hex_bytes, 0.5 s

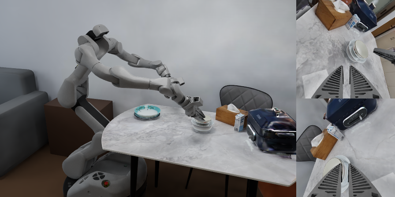R 355 728 1620, 65 67 36, -15 57 -81, 19. L 266 735 1878, 46 64 -61, -16 -62 -77, 19. Camera 851, 0 34 94, 100 0 0

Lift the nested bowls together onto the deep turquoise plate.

7FC7FD7FF800800800D2D9CD8B5A1A85881A818D3D
